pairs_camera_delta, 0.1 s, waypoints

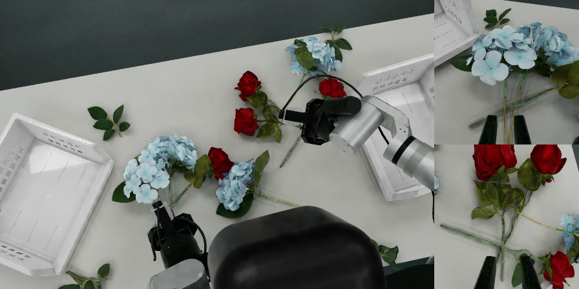R 240 -61 1091, -27 -7 96, 17 -99 -3, 25. L -126 190 1039, -33 -45 83, 90 -43 13, 16. Camera 1158, 0 -28 -96

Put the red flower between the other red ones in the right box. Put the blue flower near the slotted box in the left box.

R: position x=-7 y=+1 z=+25 rotation rx=-0.3 ry=-0.1 rz=+0.2 grip=-1 | L: position x=-8 y=-8 z=+22 grip=-1
